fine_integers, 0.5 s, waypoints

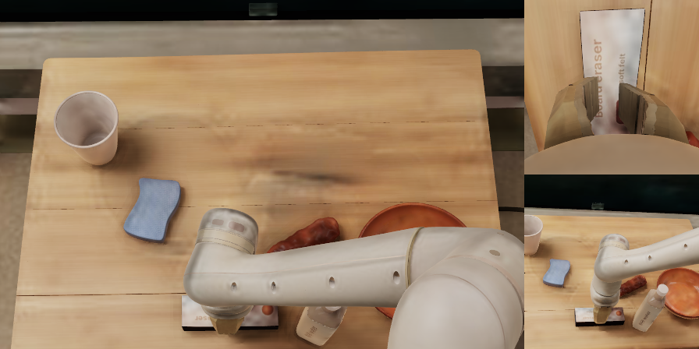R 466 45 24, 0 0 -100, 100 -1 0, 56. Camera 145 -1 1326, 39 -1 -92, -2 -100 0
46577,4473,2434,-22285,-22109,61,5585

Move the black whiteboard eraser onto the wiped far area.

46543,4453,2824,-22266,-22115,76,716
